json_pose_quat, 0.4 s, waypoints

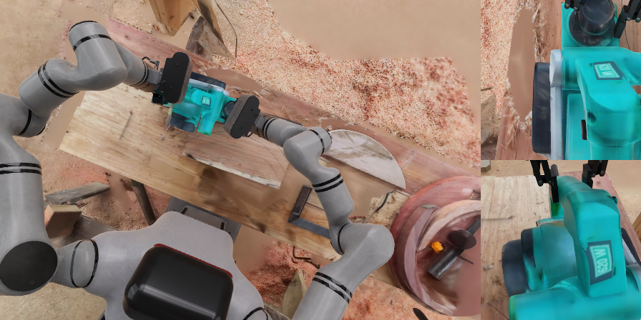R 376 49 128, 5 58 -81, 100 -9 0, 45. L 360 216 180, 2 -8 -100, -99 -11 -1, 34. Camera 322 -4 920, -8 -4 -100, 39 -92 0
{"right": {"position": [0.376, 0.049, 0.128], "rotation": [0.208, -0.704, -0.640, -0.227], "gripper": 0.045}, "left": {"position": [0.360, 0.216, 0.180], "rotation": [0.025, 0.745, -0.666, 0.036], "gripper": 0.034}}

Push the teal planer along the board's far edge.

{"right": {"position": [0.378, 0.030, 0.128], "rotation": [0.208, -0.698, -0.647, -0.227], "gripper": 0.000}, "left": {"position": [0.359, 0.205, 0.174], "rotation": [0.024, 0.749, -0.661, 0.026], "gripper": 0.033}}
